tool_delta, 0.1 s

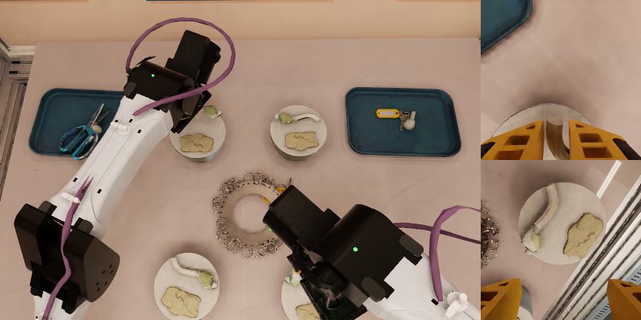R 114 609 36, 3 99 -10, 46 -10 -88, 59. L -130 665 383, -18 88 44, 67 -22 71, 13. Camera 773, -1 93 37, 100 1 0

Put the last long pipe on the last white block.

R500500500500500500501 L506489503507506498487
